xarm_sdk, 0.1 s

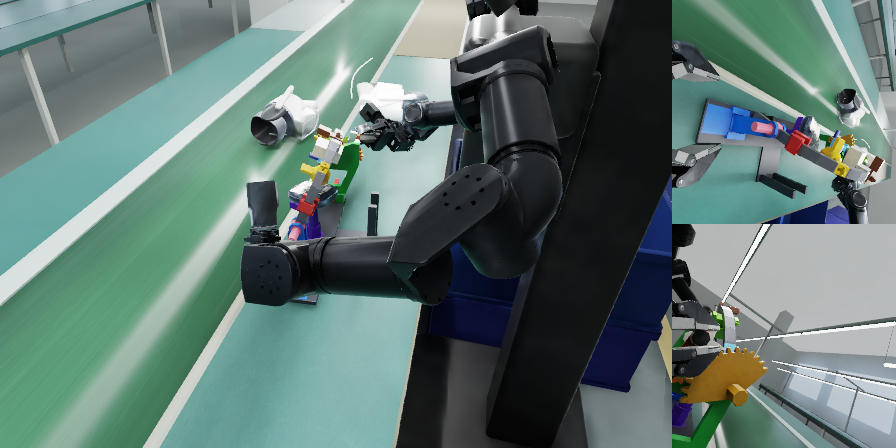R 331 -284 190, 46 82 34, 54 4 -84, 16. L 359 301 201, 26 -79 -55, -94 -33 3, 64. Camera 52 989 788, 21 -79 -57, -97 -26 0
right.set_servo_cartesian([330.5, -283.8, 189.9, -68.3, -24.9, -39.1])
right.set_gripper_position(128)
left.set_servo_cartesian([359.0, 301.1, 201.2, 176.5, -56.3, -67.6])
left.set_gripper_position(508)

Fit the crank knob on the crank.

right.set_servo_cartesian([332.1, -282.7, 190.0, -69.2, -24.1, -38.7])
right.set_gripper_position(108)
left.set_servo_cartesian([359.2, 301.2, 201.4, 176.6, -56.3, -67.8])
left.set_gripper_position(507)
